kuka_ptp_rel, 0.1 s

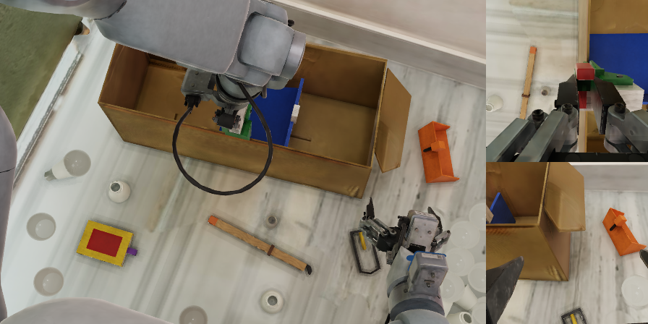R joints -92 66 21 116 22 -26 9, 414 -206 236, 80 13 -58, 14 -99 -2, 101. L joints -55 -86 125 -95 93 -35 -24, 441 121 310, -1 15 -99, 100 5 0, 12. Camera 110 -14 1211, 29 9 -95, 30 -95 0

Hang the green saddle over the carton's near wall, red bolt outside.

L: PTP_REL {A1 0.72, A2 0.63, A3 -0.79, A4 0.25, A5 0.98, A6 -0.89, A7 0.10}
L: GRIP(0.0)
